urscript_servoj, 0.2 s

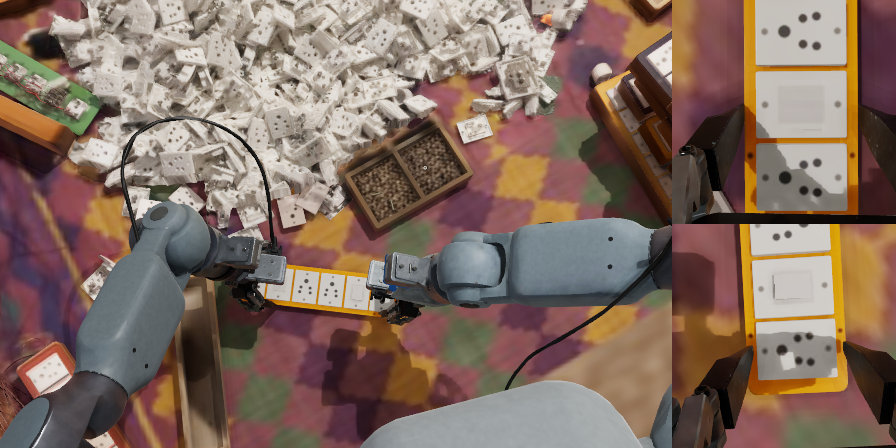R joints -19 52 -74 88 48 -31 2, 315 -59 27, 13 32 -94, 93 -35 0, 62. L joints 33 -61 30 -61 19 -5 61, 377 109 15, -15 -40 -91, -93 36 0, 69. Camera 111 73 1441, 23 -6 -97, -24 -97 0
servoj([-0.3275, 0.9149, -1.2873, 1.5381, 0.8323, -0.5420, 0.0304]) # right
rq_move(100) # right
servoj([0.5756, -1.0605, 0.5186, -1.0694, 0.3303, -0.0848, 1.0656]) # left
rq_move(81) # left

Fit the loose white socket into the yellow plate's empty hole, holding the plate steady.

servoj([-0.3150, 0.9061, -1.2923, 1.5627, 0.8436, -0.5533, 0.0386]) # right
rq_move(165) # right
rq_move(110) # left
